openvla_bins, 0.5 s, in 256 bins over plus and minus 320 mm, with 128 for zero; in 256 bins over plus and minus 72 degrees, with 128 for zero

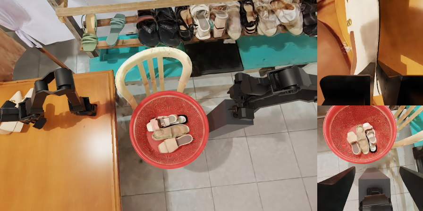R 306 -20 748, -40 23 89, 4 -96 27, 71. L -697 56 887, -76 9 65, 59 52 61, 1. Camera 921, -1 -27 -96

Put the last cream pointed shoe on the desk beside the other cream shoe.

128 128 128 128 128 128 210 128 128 128 128 127 128 81
